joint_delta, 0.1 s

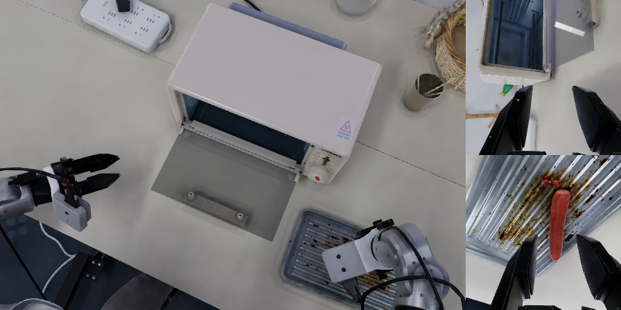R joints -69 -61 55 26 -12 -36 80, 313 -209 44, 4 6 -100, 70 71 8, 38. L joints 26 60 25 -2 11 -49 -23, 240 229 99, 74 -58 -34, -44 -3 -90, 40. Camera 130 -51 822, 29 14 -95, 45 -89 0

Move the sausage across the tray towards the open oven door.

R504528505559473502466496 L500500500500500500500499
